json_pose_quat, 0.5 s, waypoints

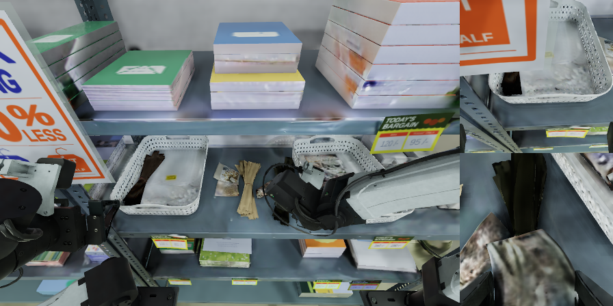R 262 -90 62, 75 -6 -66, -28 -93 -24, 54. L 110 347 236, 83 -3 -55, -3 -100 1, 97. Camera -99 77 550, 75 2 -67, 2 -100 -2
{"right": {"position": [0.262, -0.090, 0.062], "rotation": [0.051, -0.892, 0.181, -0.411], "gripper": 0.054}, "left": {"position": [0.110, 0.347, 0.236], "rotation": [0.011, 0.880, -0.009, 0.474], "gripper": 0.097}}

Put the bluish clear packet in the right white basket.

{"right": {"position": [0.274, -0.136, 0.137], "rotation": [0.013, -0.851, 0.212, -0.481], "gripper": 0.048}, "left": {"rotation": [0.010, 0.881, -0.010, 0.473], "gripper": 0.098}}
